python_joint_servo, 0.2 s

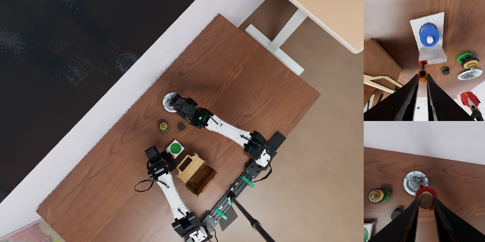R joints 13 120 104 -40 16 2, 537 -187 176, 60 -17 -78, 1 -98 22, 28. L joints -20 121 106 -70 19 -96, 387 61 127, -4 -32 -95, 97 -23 4, 15. Camera 358 -5 1345, 10 -9 -99, -75 -66 -1
right.servo_j([0.219, 2.088, 1.820, -0.690, 0.280, 0.029])
right.gripper.move(0.028)
left.servo_j([-0.350, 2.120, 1.858, -1.228, 0.324, -1.682])
left.gripper.move(0.015)

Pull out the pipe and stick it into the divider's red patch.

right.gripper.move(0.018)
left.servo_j([-0.352, 2.143, 1.865, -1.228, 0.322, -1.682])
left.gripper.move(0.000)
